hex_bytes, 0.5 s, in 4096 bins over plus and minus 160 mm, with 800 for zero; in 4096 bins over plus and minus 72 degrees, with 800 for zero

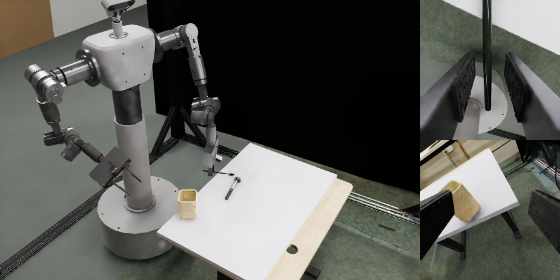R -330 1162 1348, 78 41 -48, -63 45 -64, 67. L 5 1321 1645, 0 100 -1, -20 -1 -98, 26. Base. Camera 1326, 0 56 83, 100 0 0

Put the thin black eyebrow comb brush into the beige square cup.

7E477A83C8187DB80B49981D82172E8098087FFFFF800800800
